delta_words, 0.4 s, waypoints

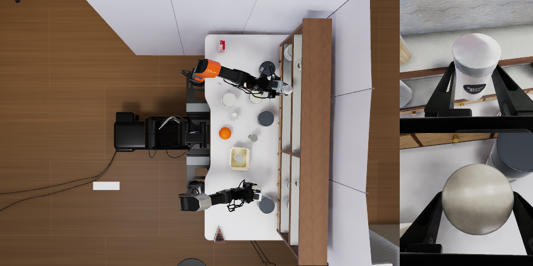R 310 1861 -369, 69 71 -10, -13 -1 -99, 76. L 431 1670 165, 95 27 -15, -15 0 -99, 42. Camera 2001, 1 100 -3, 100 -1 0

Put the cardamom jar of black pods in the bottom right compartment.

R left 25 up 2 near 49 cw 19 tipright 1 close 12 L up 26 near 26 ccw 8 close 14
